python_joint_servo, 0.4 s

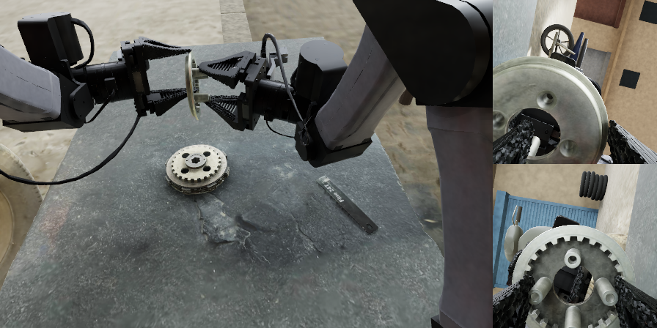R joints 13 122 53 76 -52 88, 440 20 154, 43 90 6, 15 0 -99, 67. L joints -1 113 63 38 73 -90, 442 51 180, 27 -96 -6, 22 0 98, 62. Camera -43 -6 444, 71 -5 -70, -9 -100 -3
right.servo_j([0.230, 2.125, 0.931, 1.318, -0.904, 1.541])
right.gripper.move(0.067)
left.servo_j([-0.012, 1.975, 1.092, 0.655, 1.272, -1.563])
left.gripper.move(0.062)

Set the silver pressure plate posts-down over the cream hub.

right.servo_j([0.230, 2.125, 0.931, 1.315, -0.904, 1.541])
right.gripper.move(0.026)
left.servo_j([-0.009, 1.973, 1.105, 0.669, 1.268, -1.569])
